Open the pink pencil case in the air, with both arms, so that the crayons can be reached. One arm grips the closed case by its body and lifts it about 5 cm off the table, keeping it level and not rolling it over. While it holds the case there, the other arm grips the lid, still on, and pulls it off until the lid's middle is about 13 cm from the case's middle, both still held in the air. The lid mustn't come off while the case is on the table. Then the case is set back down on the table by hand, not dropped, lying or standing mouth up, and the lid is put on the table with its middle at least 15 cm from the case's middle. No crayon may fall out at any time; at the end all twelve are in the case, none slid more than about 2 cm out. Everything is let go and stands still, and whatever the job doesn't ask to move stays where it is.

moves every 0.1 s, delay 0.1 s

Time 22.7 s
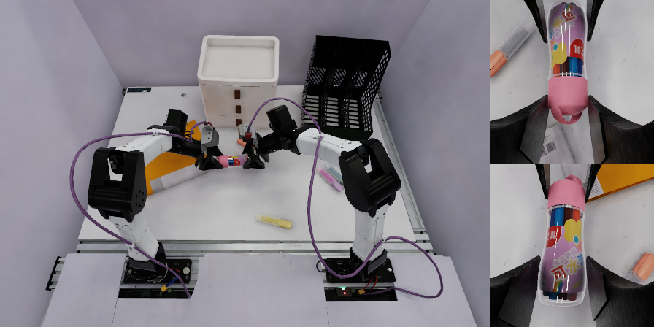C560 R493694364411546496493496600049 L477690361592540502502500400041

R513509503496504497490 L463509504498497502490
R517512502495505495490 L464513504498497503490
R520515502494506494490 L465515504497496504490
R521516502493506493490 L467515504497496504490
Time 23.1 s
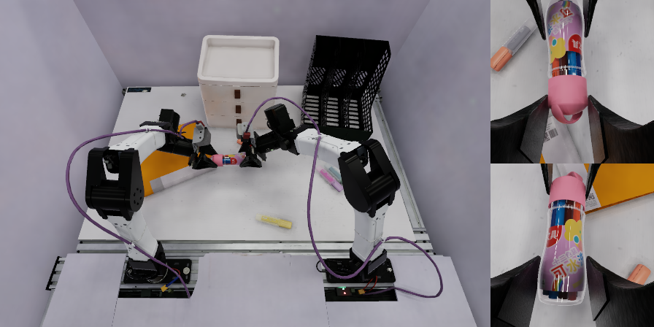C560 R493693365410544496493495600049 L469689361592540504504501400041

R513513500496504495490 L481511502497500502490
R507511496496503496490 L491509501
R506510497497502496490 L492509501
R505510497498502496490 L491509500
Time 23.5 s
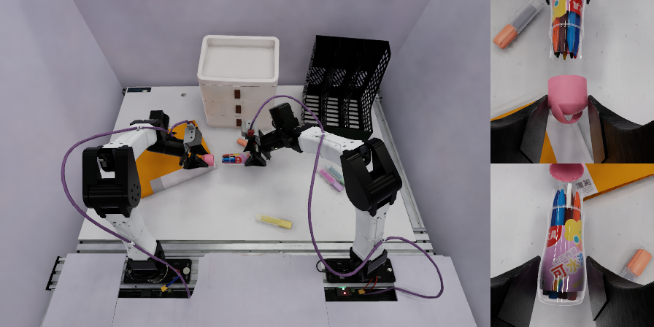C560 R496693366411545497495497600049 L465690361591542504504501400041

R505510497498502496490 L491509501
R505510497498502497490 L491508503
R505509498498502497490 L493509502
R505510498498502496490 L495508503
